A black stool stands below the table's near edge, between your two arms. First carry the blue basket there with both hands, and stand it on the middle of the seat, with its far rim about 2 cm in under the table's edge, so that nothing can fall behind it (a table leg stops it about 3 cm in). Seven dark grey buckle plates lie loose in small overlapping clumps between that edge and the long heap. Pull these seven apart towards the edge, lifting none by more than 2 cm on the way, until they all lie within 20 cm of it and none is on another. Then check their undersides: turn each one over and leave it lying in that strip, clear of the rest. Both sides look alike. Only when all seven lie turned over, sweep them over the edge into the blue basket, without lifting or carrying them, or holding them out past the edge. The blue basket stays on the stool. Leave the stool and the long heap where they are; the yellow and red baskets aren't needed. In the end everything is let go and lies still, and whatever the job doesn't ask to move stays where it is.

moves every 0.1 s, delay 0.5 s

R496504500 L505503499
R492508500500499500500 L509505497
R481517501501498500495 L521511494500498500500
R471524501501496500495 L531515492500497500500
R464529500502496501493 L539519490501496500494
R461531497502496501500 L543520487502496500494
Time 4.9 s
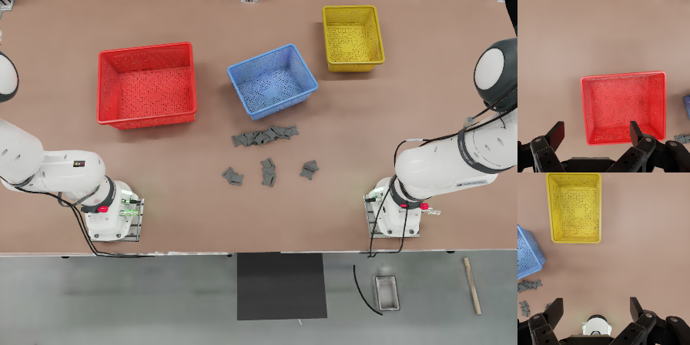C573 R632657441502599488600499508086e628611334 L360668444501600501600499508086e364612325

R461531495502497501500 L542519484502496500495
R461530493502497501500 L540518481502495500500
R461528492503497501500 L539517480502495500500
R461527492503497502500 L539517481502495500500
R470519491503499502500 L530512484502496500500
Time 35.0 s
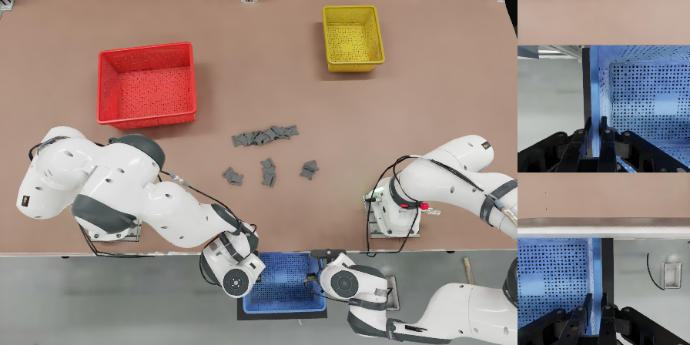C573 R564801241502600502600498506013e649655245 L491803237501600499600499505012e432649288

hold
hold
hold
hold
hold
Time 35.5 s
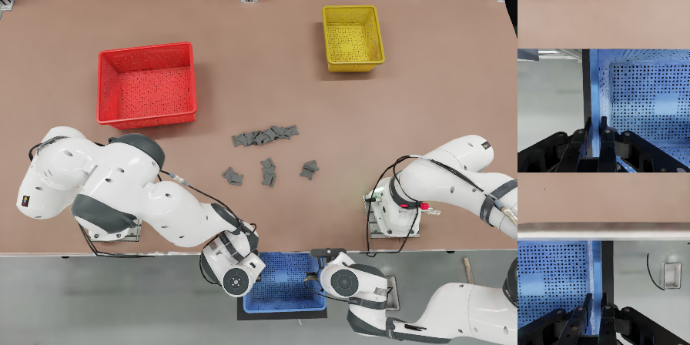C573 R564801241502600502600498506013e649655245 L491803237501600499600499505012e432648289

hold
hold
hold
hold
hold
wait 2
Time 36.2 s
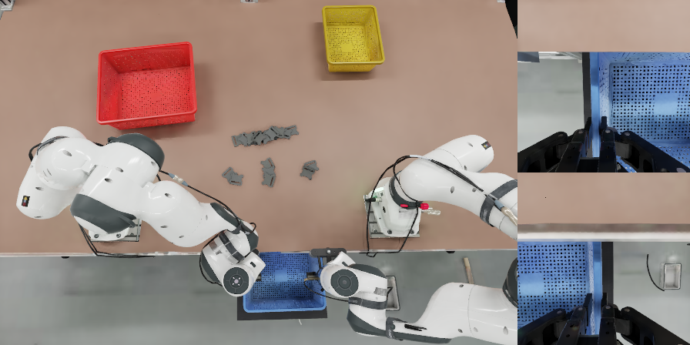C573 R564801242502600502600498506013e649655245 L491802238501600499600499505012e432648288

hold
hold
hold
hold
hold
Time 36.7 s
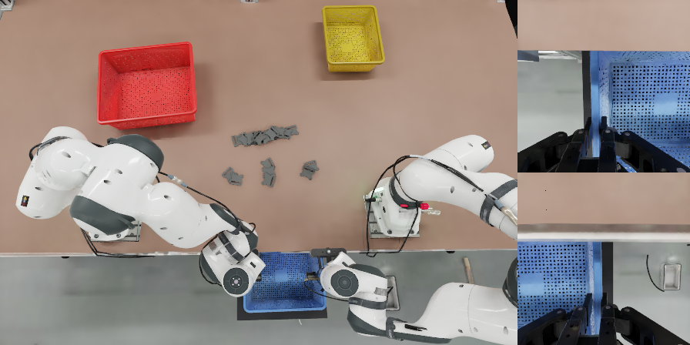C573 R564801242502600502600498507013e649655245 L491803238501600499600499505012e432648288

R499500499499501500540 L499501499500500500540
R499500499499501500540 L499501500500500500540
R500500500499500500540 L500501500500500500540
R499499499499500500532 L501501501500500500531
R499499498499499500521 L503500502500499500518
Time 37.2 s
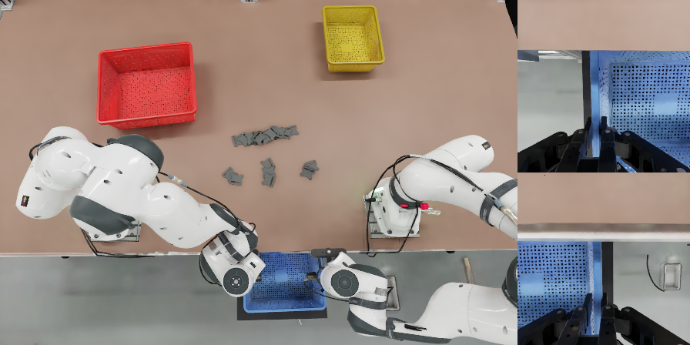C573 R564801242502600502600498506013e648655245 L491803238501600499600499505012e432648288

R499499498499499500509 L504500502500499500505
R499499499 L504500502
L504500502
L503500501
L503500501
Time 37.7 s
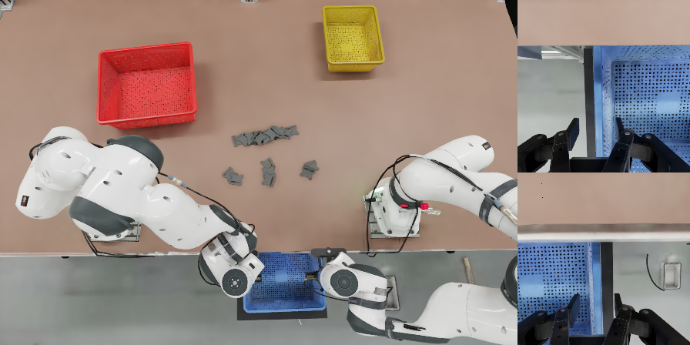C573 R565801242502600502600498505052e648655245 L490803237501600500600499504053e432648287

L503500500
L502500499
hold
hold
hold
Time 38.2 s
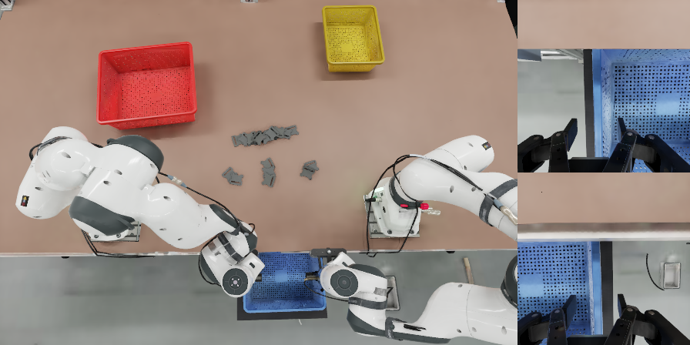C573 R565801242502600502600498505056e647655245 L490803238501600500600499505056e432648288

R500495499 L499496499
R500489500 L499490499
R501474500 L499474499
R503460501 L498459500
R506443503 L497440503
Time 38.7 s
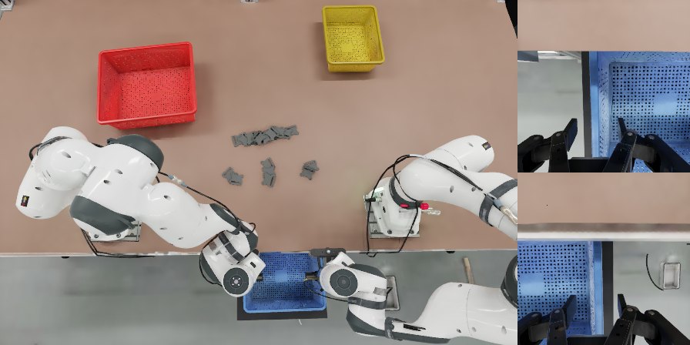C573 R564801242502600502600498506056e648654245 L491803238502600500600499505056e432648288

R510432505 L495427506
R513430514502502499500 L491423517
R514433523501503499500 L488425528
R514449536503503498500 L486440540503502500500
R512463544504503498500 L485455548504502500500
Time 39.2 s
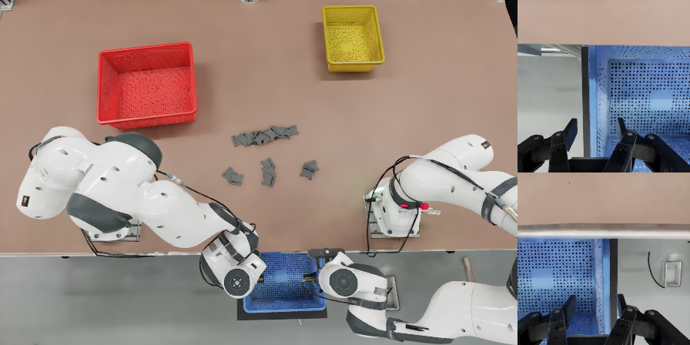C573 R561792240500600500600500508056e650649249 L493796235502600498600499506056e429644290

R508474546506503499500 L484468549505502501500
R502485548510503500500 L483481550508502502500
R498491549513504500500 L483489551512502502500
R496496548515504500500 L484493549514502501500
R492498550517505501500 L487496552516503500500
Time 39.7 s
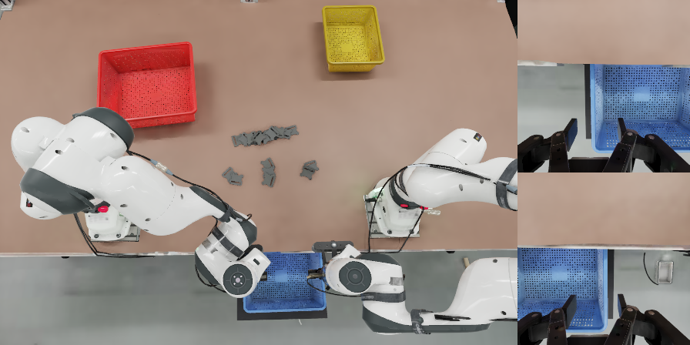C573 R563768247502600499600498508056e656635263 L494771242502600499600498506056e418631296

R488498553519505502500 L490497555518503499500
R485498556520505502500 L491498556520503499500
R484498559522505503505 L492498556521502499505
R483499561523505503505 L492497555521502498505
R483499561524504504500 L493497554520502498505
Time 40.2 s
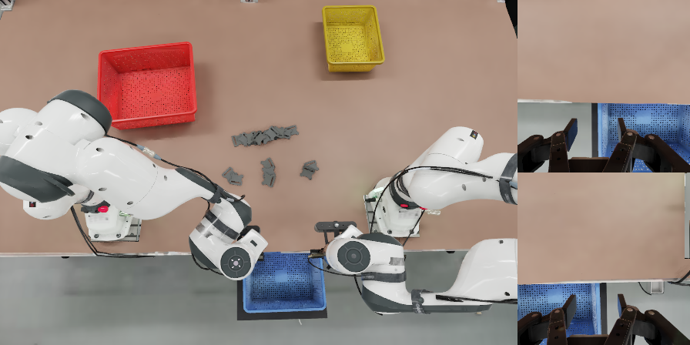C573 R564766263506600508600493504056e657632267 L489768259498599510600501504056e412625299

R483499561524504504500e505542464 L493496554520502498500
R483498562525504504500 L493496555520503498500
R483498562525504504500 L494496554520503497500
R482497563525504503500 L494497554520503497500
R482496563525504503500 L494498554520503498500
